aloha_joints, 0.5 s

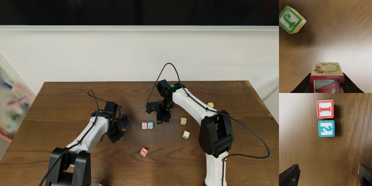R joints 24 119 102 -68 -13 -64, 373 -47 111, 0 24 -97, 100 -3 -1, 70. L joints -10 86 57 -52 8 43, 275 178 86, 13 -16 -98, -80 -60 0, 30. Camera -56 71 840, 64 -1 -77, -1 -100 1
[-0.177, 1.508, 0.993, -0.908, 0.148, 0.745, 0.33, 0.416, 2.069, 1.776, -1.183, -0.230, -1.116, 0.77]

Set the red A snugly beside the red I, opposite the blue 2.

[-0.236, 1.658, 1.182, -0.965, 0.185, 0.893, 0.00, 0.230, 1.923, 1.588, -1.187, -0.255, -1.328, 0.77]
